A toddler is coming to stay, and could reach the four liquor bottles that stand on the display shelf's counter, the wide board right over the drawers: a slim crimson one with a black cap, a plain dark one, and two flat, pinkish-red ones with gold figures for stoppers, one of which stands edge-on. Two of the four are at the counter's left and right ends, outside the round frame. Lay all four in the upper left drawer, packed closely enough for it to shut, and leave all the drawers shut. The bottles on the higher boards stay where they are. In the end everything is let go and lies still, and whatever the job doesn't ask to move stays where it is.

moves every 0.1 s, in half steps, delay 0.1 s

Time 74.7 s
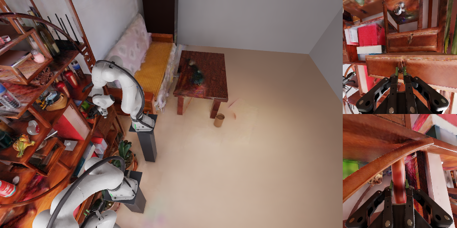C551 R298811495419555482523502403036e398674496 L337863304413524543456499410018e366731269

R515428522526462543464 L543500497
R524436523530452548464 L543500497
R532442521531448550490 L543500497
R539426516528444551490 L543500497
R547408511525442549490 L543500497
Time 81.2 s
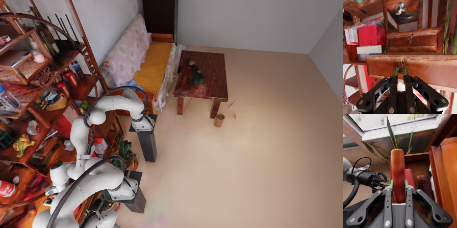C551 R320830301504580440402515515035e361737437 L337863304413524543456499410018e366731269

L543500497
L543500497
R499496502 L543500497
L543500497
L543500497
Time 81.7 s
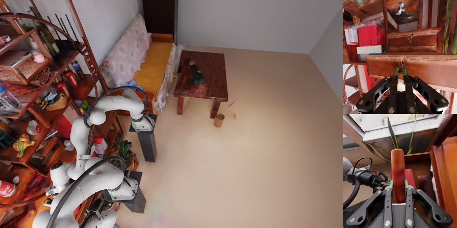C551 R320830300504580440402516515035e361738437 L337863304413524543456499410018e366731269

L543500497
L543500497
R501526505506498497490 L543500497
R505554507515498495490 L543500497
R507580511518496492490 L543500497
R506594513521496491490 L543500497
R506594517521496491490 L543500497
R506588522520496493490 L543500497
R504570516516498493490 L543500497
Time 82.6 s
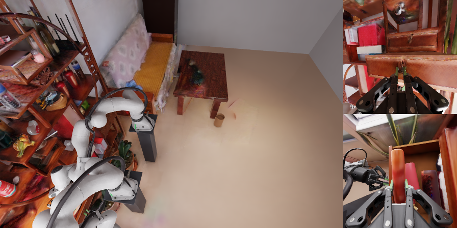C551 R322843303510585447403520514035e362745435 L337863304413524543456499410018e366731269

R502554508510498494490 L543500497
R508538502507498495490 L543500497
R514530499505498499490 L543500497
R517528498 L543500497
R517528498 L543500497
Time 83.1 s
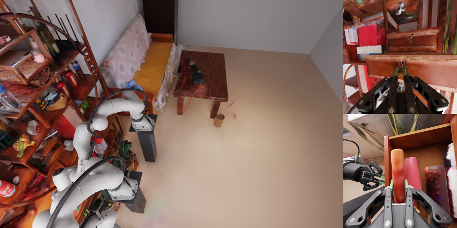C551 R324852305513586450404523514035e363751434 L337863304413524543456499410018e366731269

R508532498 L543500497
R504538500 L543500497
R504546500 L543500497
R502550501 L543500497
R502548501 L543500497
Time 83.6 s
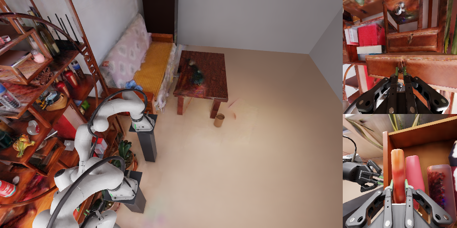C551 R324857305513586450404523514035e364755433 L337863304413524543456499410018e366731269

R501544498 L543500497
R501536498 L543500497
R501532503 L543500497
R498526508506498501518 L543500497
R494520510507498500518 L543500497
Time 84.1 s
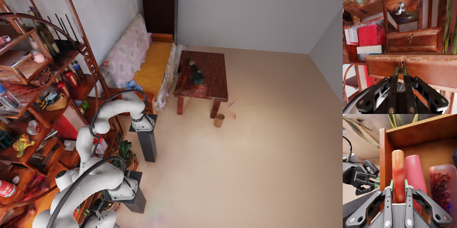C551 R324859303513585449404523515035e365758432 L337863304413524543456499410018e366731269

R491512511508498502518 L543500497
R495510513508498502512 L543500497
R503506518510496503500 L543500497
R506500522511496504500 L543500497
R502478524513496505500 L543500497
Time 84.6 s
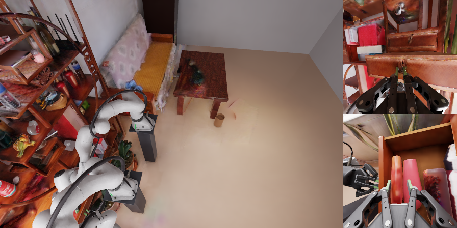C551 R320855302510584447403521515053e365757432 L337863304413524543456499410018e366731269

R499460530515496506500 L543500497
R498440536516496509500 L543500497
R498428543517498510500 L543500497
R504430569517498510500 L543500497
R510438596516500512500 L543500497
